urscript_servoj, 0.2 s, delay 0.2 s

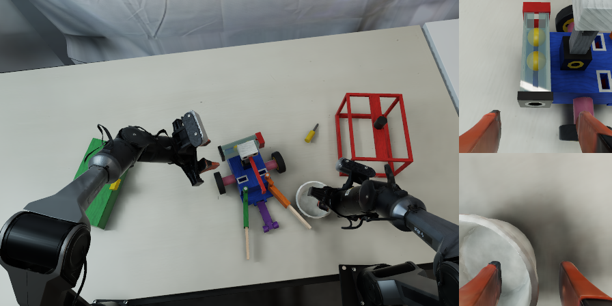R joints 5 81 -19 21 24 12, 191 -246 31, 20 15 -97, -40 -89 -22, 36. L joints -13 108 -62 -64 42 105, 335 32 104, 15 -67 -73, -97 -22 0, 54. Camera 9 -5 867, 39 -1 -92, -12 -99 -4
servoj([0.0916, 1.4176, -0.3369, 0.3723, 0.4105, 0.2044]) # right
rq_move(162) # right
servoj([-0.2191, 1.8818, -1.0789, -1.1201, 0.7363, 1.8266]) # left
rq_move(117) # left

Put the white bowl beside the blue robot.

servoj([0.0919, 1.4174, -0.3362, 0.3757, 0.4094, 0.1825]) # right
rq_move(255) # right
rq_move(116) # left
